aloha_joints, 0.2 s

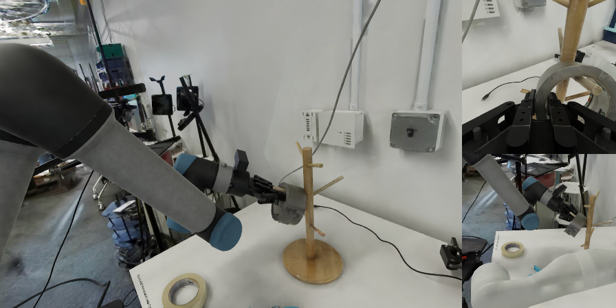R joints -172 -56 112 -203 -125 21, 673 87 205, 76 -48 -45, -53 -85 0, 15. Camera 274 -325 538, 50 81 -32, 82 -56 -14
[-3.000, -0.977, 1.960, -3.547, -2.188, 0.368, 0.17]

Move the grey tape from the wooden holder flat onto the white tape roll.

[-2.990, -1.000, 1.969, -3.531, -2.201, 0.366, 0.00]
